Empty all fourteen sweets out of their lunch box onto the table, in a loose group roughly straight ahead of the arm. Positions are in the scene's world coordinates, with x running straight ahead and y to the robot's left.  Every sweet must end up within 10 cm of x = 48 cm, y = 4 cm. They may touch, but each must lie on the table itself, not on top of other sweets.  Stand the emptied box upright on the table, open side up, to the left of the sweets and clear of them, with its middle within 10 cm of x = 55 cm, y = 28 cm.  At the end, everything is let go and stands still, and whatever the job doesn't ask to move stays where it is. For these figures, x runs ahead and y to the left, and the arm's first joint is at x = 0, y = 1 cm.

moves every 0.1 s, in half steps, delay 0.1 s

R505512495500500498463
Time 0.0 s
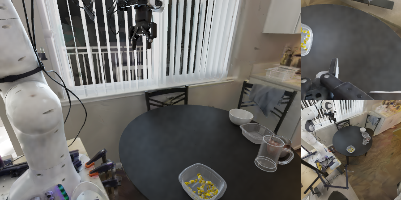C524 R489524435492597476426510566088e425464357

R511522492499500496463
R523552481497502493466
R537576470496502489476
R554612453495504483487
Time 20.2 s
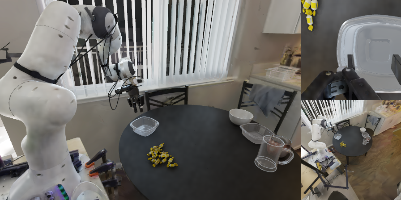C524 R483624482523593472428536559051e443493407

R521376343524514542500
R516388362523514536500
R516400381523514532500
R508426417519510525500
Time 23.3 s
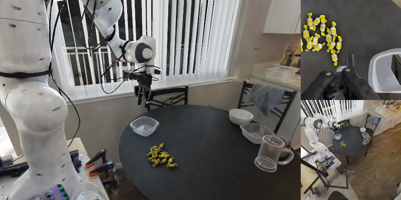C524 R490598449491599486429503571051e440470373

hold
hold
hold
hold
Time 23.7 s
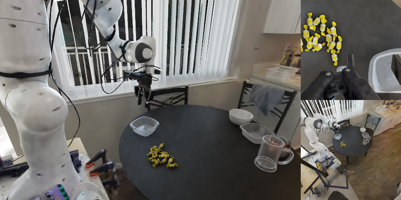C524 R490598449491599486429503571051e440470373

hold
hold
hold
hold
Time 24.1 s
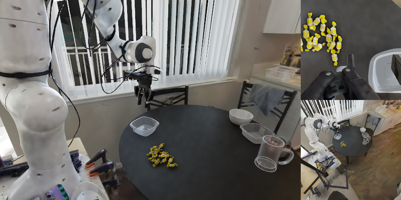C524 R490598449491599486429503571051e440470373

done
